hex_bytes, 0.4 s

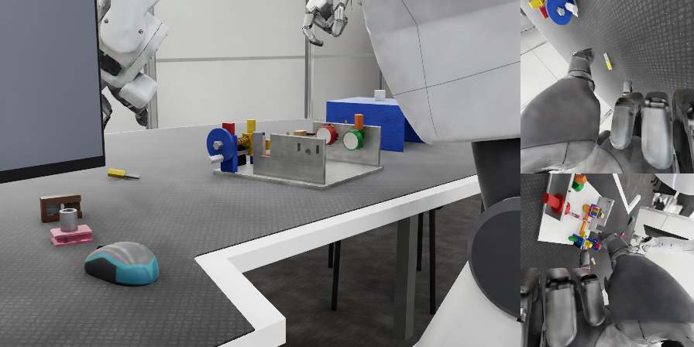R 148 -15 1417, 9 76 -65, 73 -49 -47, 29, tips -52 -78 196, -49 -114 196, -28 -79 94, -8 -80 88, 11 -86 81. L -225 139 1010, 32 76 56, -91 41 -5, 67, tips -58 61 193, -58 142 194, -26 85 90, -5 87 85, 13 92 75. Camera 251, 0 20 98, 100 0 0

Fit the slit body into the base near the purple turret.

800800800800800800AE5800800800800800800800800800800800800800800800B15A846EA42A8AB65443A800800800800800800800800800800800800800800800
